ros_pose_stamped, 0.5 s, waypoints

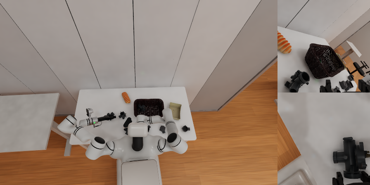R 213 37 29, 2 23 -97, 86 -51 -10, 46. L 314 195 212, 32 -89 -33, -54 -46 71, 62. Camera -190 -2 1444, 51 -3 -86, -5 -100 0
right_pose: {position: {x: 0.2126, y: 0.0374, z: 0.0291}, orientation: {x: -0.865, y: -0.488, z: -0.068, w: 0.095}}
right_gripper: {position: 0.0459}
left_pose: {position: {x: 0.3145, y: 0.1947, z: 0.2119}, orientation: {x: 0.801, y: -0.150, z: 0.296, w: 0.498}}
left_gripper: {position: 0.0616}

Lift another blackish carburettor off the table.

right_pose: {position: {x: 0.2143, y: 0.0377, z: 0.0292}, orientation: {x: -0.865, y: -0.488, z: -0.070, w: 0.095}}
right_gripper: {position: 0.0000}
left_pose: {position: {x: 0.3145, y: 0.1947, z: 0.2119}, orientation: {x: 0.801, y: -0.151, z: 0.295, w: 0.498}}
left_gripper: {position: 0.0620}
